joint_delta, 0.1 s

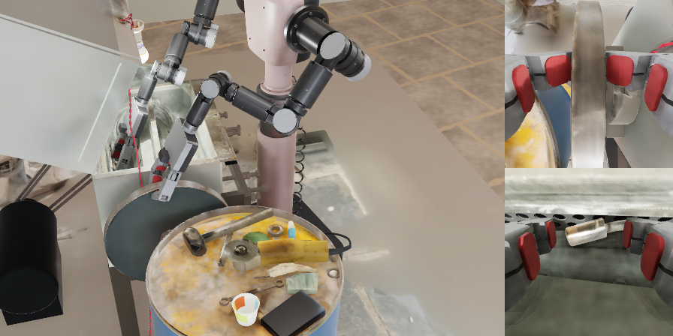R joints -58 109 -145 37 -9 -55 -107, 608 -192 -111, 47 1 -88, -19 -97 -11, 98. L joints -134 -83 139 -85 -21 85 -37, 620 278 81, 47 -12 -88, -24 -97 0, 12. Torso joints 148. Base. Head -10 60. Camera 1077 1781 1378, -38 -70 -61, -88 48 0

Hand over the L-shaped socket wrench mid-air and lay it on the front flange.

R500500500499500502500499 L500500500500500500500499 B500500500 E500500
